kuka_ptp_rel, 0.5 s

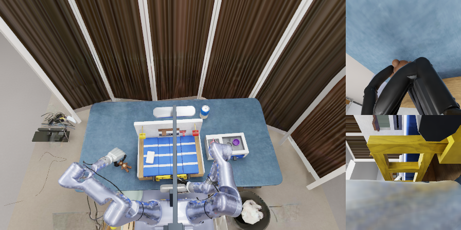R joints 81 -95 -17 -126 -25 57 -243, 209 5 100, 73 69 0, 0 0 -100, 51, tips -21 87 131, -33 128 146, -31 77 88, -46 80 76, -61 81 63. L joints -40 -64 11 -77 101 42 -15, 328 349 49, -40 -24 -89, 80 -56 -21, 30, tips 19 92 116, 42 119 139, 32 81 73, 48 82 65, 64 82 55. Camera -92 9 1389, 51 -2 -86, -3 -100 0

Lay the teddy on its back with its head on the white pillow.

R: PTP_REL {A1 -1.08, A2 -0.17, A3 -0.88, A4 -0.36, A5 -1.11, A6 0.79, A7 -0.44}
R: GRIP(68.0)
R: SET_thumb({thumb_x -0.5, thumb_y -1.7, thumb_z 1.7})
R: SET_index({index_x 0.1, index_y 5.2, index_z 0.4})
L: PTP_REL {A1 0.09, A2 13.81, A3 -6.52, A4 -24.13, A5 -22.55, A6 -7.21, A7 24.17}
L: GRIP(0.0)
